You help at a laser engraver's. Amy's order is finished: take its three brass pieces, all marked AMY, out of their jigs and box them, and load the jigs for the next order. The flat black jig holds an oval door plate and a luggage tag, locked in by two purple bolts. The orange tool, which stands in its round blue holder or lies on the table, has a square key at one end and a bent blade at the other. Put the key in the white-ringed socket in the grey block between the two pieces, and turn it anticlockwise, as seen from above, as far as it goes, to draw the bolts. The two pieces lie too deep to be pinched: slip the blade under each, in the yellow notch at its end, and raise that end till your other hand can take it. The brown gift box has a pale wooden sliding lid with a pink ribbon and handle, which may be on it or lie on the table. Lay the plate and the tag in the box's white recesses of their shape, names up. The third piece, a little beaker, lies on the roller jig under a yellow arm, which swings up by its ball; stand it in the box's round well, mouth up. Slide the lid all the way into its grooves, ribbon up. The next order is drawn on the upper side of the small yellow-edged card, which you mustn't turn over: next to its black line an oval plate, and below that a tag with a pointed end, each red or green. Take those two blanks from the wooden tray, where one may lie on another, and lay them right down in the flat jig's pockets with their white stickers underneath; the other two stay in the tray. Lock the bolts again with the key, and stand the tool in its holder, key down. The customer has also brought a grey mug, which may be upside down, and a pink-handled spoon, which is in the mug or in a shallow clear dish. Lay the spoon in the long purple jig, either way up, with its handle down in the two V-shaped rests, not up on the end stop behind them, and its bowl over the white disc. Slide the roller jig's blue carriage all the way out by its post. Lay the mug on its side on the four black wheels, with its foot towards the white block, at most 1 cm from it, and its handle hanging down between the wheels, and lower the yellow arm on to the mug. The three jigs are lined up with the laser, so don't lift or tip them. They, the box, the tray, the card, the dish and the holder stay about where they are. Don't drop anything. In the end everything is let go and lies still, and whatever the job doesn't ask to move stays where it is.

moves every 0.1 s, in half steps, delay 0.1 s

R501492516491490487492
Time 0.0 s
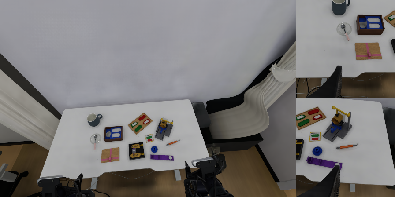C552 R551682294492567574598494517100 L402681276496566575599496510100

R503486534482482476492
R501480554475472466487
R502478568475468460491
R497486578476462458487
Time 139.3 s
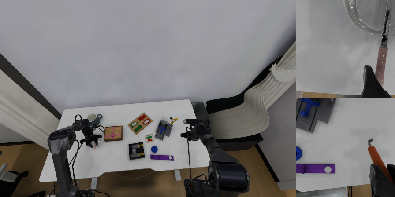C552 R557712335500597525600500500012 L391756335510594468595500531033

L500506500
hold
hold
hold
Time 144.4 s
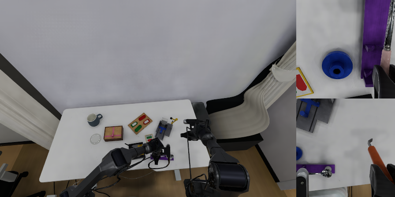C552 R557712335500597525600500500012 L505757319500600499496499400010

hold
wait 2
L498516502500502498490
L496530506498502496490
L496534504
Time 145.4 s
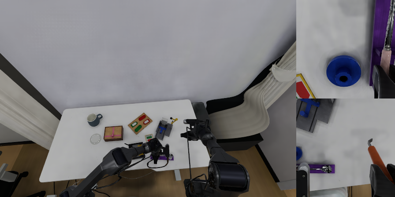C552 R557712335500597525600500500012 L504762322502600501494501400010

L499506492
L499506492498500500514
L499506492498500500513
L499504494498500500509
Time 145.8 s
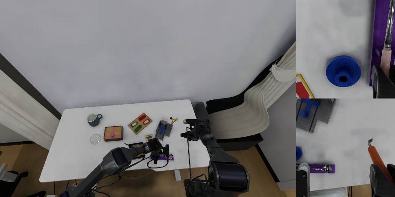C552 R557712335500597525600500500012 L504762321502600500494501400017

L501502494
L500502496
L498502496
hold
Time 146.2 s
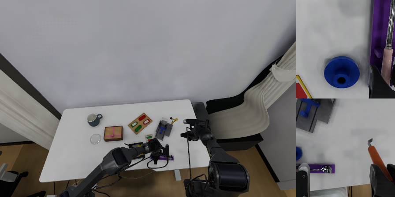C552 R557712335500597525600500500012 L504762321503600500494500400022

hold
hold
hold
R505496531513500493490 L502472496
R509490563523502488490 L503446494
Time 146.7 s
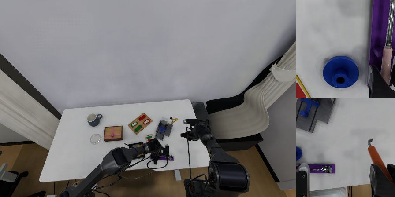C552 R557712335500597525600500500012 L504763321502600500494500400022

R500476612543502488490 L486422503490484495500
R489462648559498489490 L471408512483470488500
R460450657566490498490 L448408522469450481500
R435442655568484506490 L431412532460436476500
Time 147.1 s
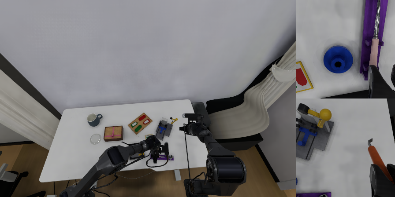C552 R557709352507589545600494498012 L502752320507600494503494400022

R410442631559478515490 L425414534456428474500
R396446612552474523490 L427414532454428474500
R380450586544468528490 L431414530454430472505
R367450571539464531490 L433412526452430472505
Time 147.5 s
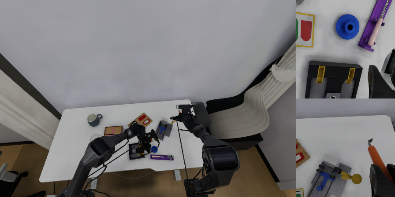C552 R547702371497573569600498506012 L491741326524595480536472411022

R349452549533458539490 L433412526452430470500
R334454534528452543490 L433410526452430470500
R325460505518446546490 L433410526454430470500
R323464485510442545490 L433410526454430470500
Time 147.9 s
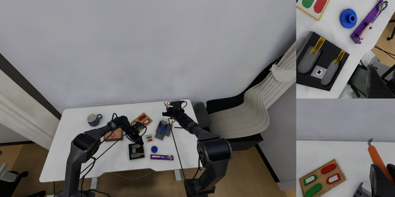C552 R521696382465554577594517531012 L478727332551581472562442447026

R327470457500440546490 L433410528452430470500
R331476435492438545490 L433408528452430470500
R343484412482436543490 L433408528452430470506
R354488395476432540490 L433408530454430470506
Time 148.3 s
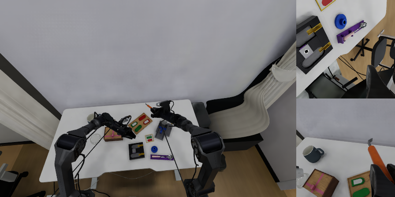C552 R494693376431541560572539557012 L467714337573565480565424492027

R377492387471436534490 L433408530455430468500
R397496385469440529490 L433406530455430468500
R428496405474452520490 L433406530455430468500
R450496425479464514490 L431406532455430466500
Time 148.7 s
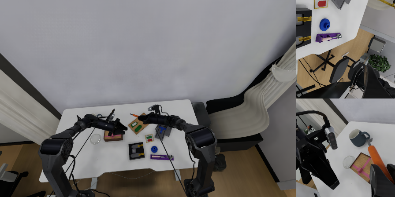C552 R475693359410533527542560568012 L456701343587550500546419536032

R472494455489478509490 L455420534459436468500
R484492477496488506490 L479434536460442471500
R491492487500494504490 L514464529476464480500
R493492491 L534488523489480489500
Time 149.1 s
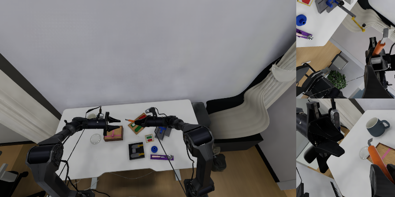C552 R471694353406531515532567567012 L449690349590539522515426566032

R493492491 L531496511496494496500
R493492491 L518498504
R495494494 L506498501
R496496496
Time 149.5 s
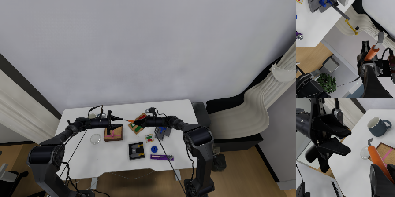C552 R470693352406530514531567567012 L453689351589537526510428569032

hold
hold
hold
hold
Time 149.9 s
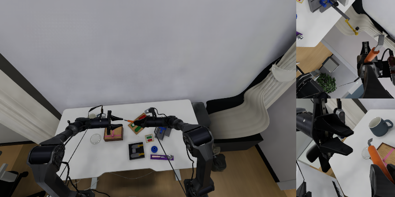C552 R470693352405530513530567568012 L453689351589537526510428569032

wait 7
L526508506
L549518514
L555522519
L546524520
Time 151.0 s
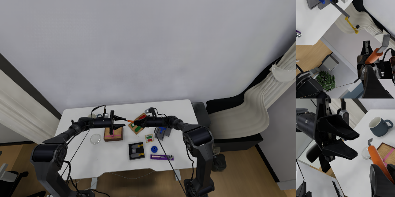C552 R470693352405529513530567568012 L457690352590536525509429570032

L533520519504496502500
L527516518504496502500
L515510513504496502500
L505506508504496504500
